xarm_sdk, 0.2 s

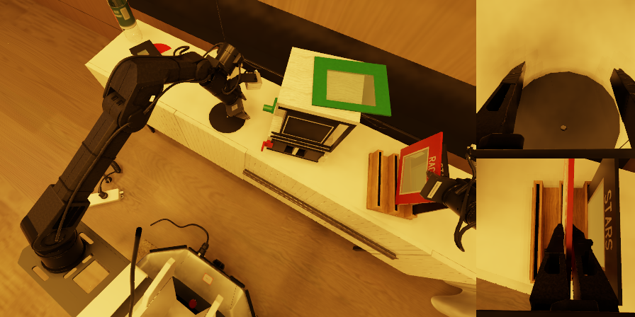R 552 -322 441, 69 21 -70, 30 -95 1, 4. L 557 183 311, 37 -39 -84, -73 -69 0, 72. Camera 183 -33 919, 32 21 -92, 54 -84 0
right.set_servo_cartesian([551.6, -321.7, 440.9, 179.4, -45.9, 17.9])
right.set_gripper_position(33)
left.set_servo_cartesian([556.5, 183.3, 311.1, 179.9, -32.8, -46.6])
left.set_gripper_position(603)

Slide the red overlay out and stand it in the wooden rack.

right.set_servo_cartesian([551.6, -322.7, 432.3, 179.6, -45.5, 17.8])
right.set_gripper_position(0)
left.set_servo_cartesian([556.4, 183.2, 310.9, 179.8, -32.7, -46.5])
left.set_gripper_position(605)
